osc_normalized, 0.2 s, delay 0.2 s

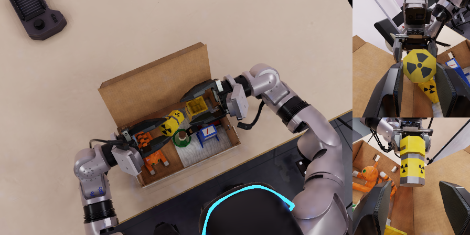R 284 -37 134, -1 100 -4, 81 3 59, 53. L 267 28 151, 2 -100 5, -81 -4 -59, 33. Camera 123 67 918, 20 -9 -98, -41 -91 0

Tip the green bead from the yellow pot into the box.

[-0.001, 0.030, -0.002, 0.000, 0.000, 0.000, -0.32, 0.000, 0.000, 0.000, 0.000, 0.000, 0.000, 1.00]
